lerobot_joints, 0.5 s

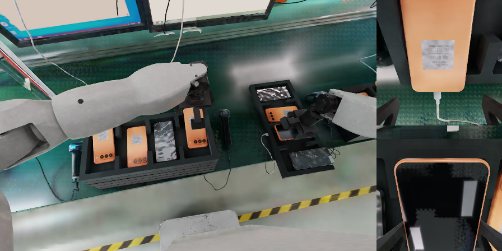R joints -27 -72 60 93 4 -14 57, 445 -445 63, 0 12 -99, 100 1 0, 75. L joints 68 31 -90 -101 -36 -17 79, 531 -16 220, 20 1 -98, 1 100 1, 89. Torso joints -205. Base. Head -9 63. Camera 168 49 803, 45 -6 -89, -15 -99 -1
{"right_j1.pos": -26.7, "right_j2.pos": -71.8, "right_j3.pos": 59.8, "right_j4.pos": 92.8, "right_j5.pos": 3.9, "right_j6.pos": -14.3, "right_j7.pos": 56.9, "right_grip.pos": 84, "left_j1.pos": 67.9, "left_j2.pos": 30.6, "left_j3.pos": -89.9, "left_j4.pos": -101.4, "left_j5.pos": -35.5, "left_j6.pos": -16.7, "left_j7.pos": 79.4, "left_grip.pos": 99, "t1.pos": -205.0, "forward.pos": 0.0, "left.pos": 0.0, "turn_left.pos": 0.0, "pan.pos": -8.6, "tilt.pos": 63.1}

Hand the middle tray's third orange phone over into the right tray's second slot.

{"right_j1.pos": -26.5, "right_j2.pos": -71.7, "right_j3.pos": 59.8, "right_j4.pos": 91.2, "right_j5.pos": 4.0, "right_j6.pos": -13.1, "right_j7.pos": 56.0, "right_grip.pos": 39, "left_j1.pos": 67.9, "left_j2.pos": 30.6, "left_j3.pos": -89.9, "left_j4.pos": -101.4, "left_j5.pos": -35.5, "left_j6.pos": -16.7, "left_j7.pos": 79.4, "left_grip.pos": 100, "t1.pos": -205.0, "forward.pos": 0.0, "left.pos": 0.0, "turn_left.pos": 0.0, "pan.pos": -8.6, "tilt.pos": 63.1}
